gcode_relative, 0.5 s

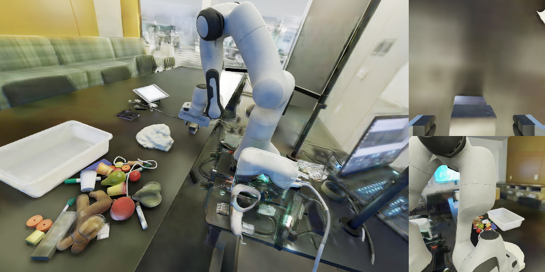R 363 -254 63, 16 -14 -98, 98 12 14, 70. Camera 99 640 587, 16 -83 -54, -95 -28 14

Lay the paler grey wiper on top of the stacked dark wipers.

G91 G1 X13.4 Y75.3 Z54.5 A0.7 B1.3 C0.5 S71.4
